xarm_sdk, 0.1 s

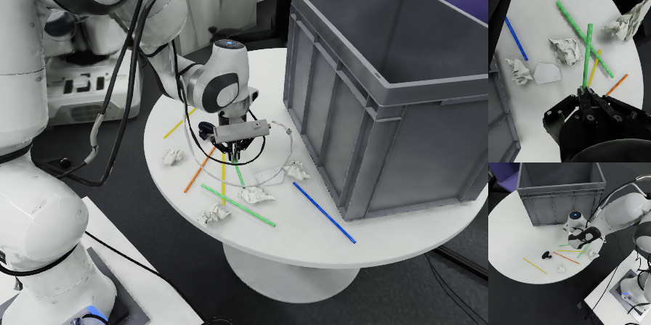R 513 77 87, 0 0 -100, -85 52 0, 7. Camera 1 -480 773, 52 52 -68, 70 -71 -1
arm.set_servo_cartesian([513.1, 77.3, 87.2, 179.9, 0.2, -121.3])
arm.set_gripper_position(68)

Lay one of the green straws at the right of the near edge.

arm.set_servo_cartesian([512.1, 55.8, 88.1, 179.9, 0.1, -127.5])
